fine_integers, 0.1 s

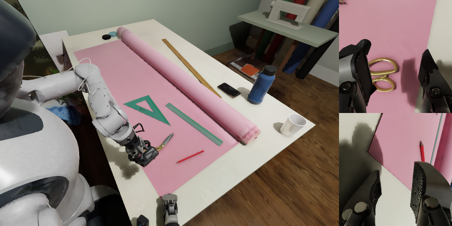R 322 -255 26, 44 80 -39, 28 30 91, 30. L 324 -94 95, 28 -40 -87, -96 -13 -25, 46. Camera 216 -409 748, 39 55 -74, 82 -58 0
32158,-25511,2616,7289,23418,15822,3016,32424,-9363,9542,21564,-19995,7459,4569

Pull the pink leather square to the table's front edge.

32158,-25512,2618,7293,23440,15801,2943,31833,-10946,7662,21336,-20308,7237,4511
